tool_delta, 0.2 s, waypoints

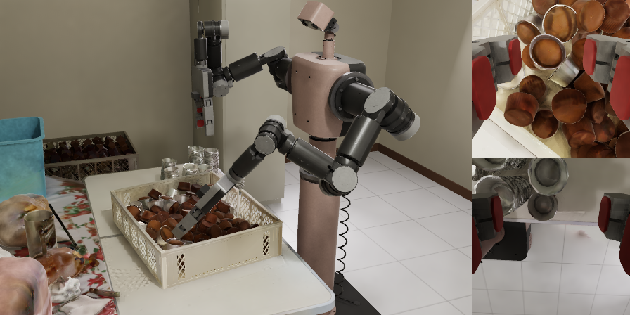R -134 669 2178, 2 100 0, -35 1 94, 106. L -156 761 1476, -56 76 34, 45 -6 89, 73. Camera 886, 0 34 94, 100 0 0

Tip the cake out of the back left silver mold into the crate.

R500500500500500500500 L498497503499500500499
